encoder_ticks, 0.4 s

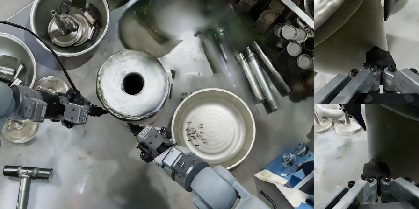R joints -75 66 -5 92 7 -12 -5, 373 5 118, 62 53 -58, 66 -75 1, 0. L joints 37 -60 12 -62 9 -27 66, 414 57 129, -11 -73 -68, -90 36 -24, 0. Camera 256 -44 1160, 15 -3 -99, -17 -99 0
1192,2802,1990,3100,2125,1906,1986,0,2472,1362,2184,1342,2155,1746,2804,0

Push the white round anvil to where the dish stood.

1207,2797,2007,3098,2127,1907,1993,0,2463,1341,2177,1340,2151,1745,2795,0
